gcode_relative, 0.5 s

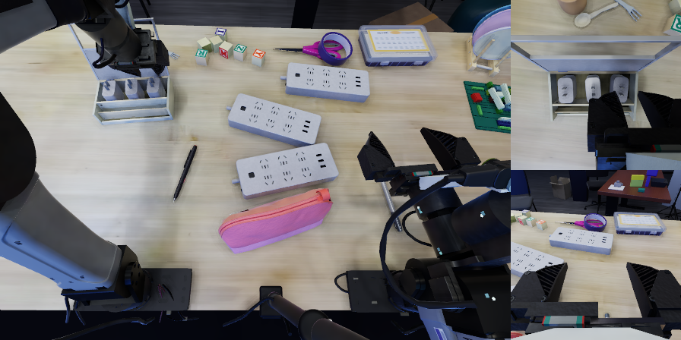R 259 -227 147, 99 9 -13, 10 -99 3, 97. L 445 274 99, 43 4 -90, 11 -99 1, 39. Camera 16 41 522, 40 -2 -91, 1 -100 3

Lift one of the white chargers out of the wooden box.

T2 G91 G1 X-1.0 Y1.5 Z-26.9 A0.2 B3.3 C-0.7 S38.7
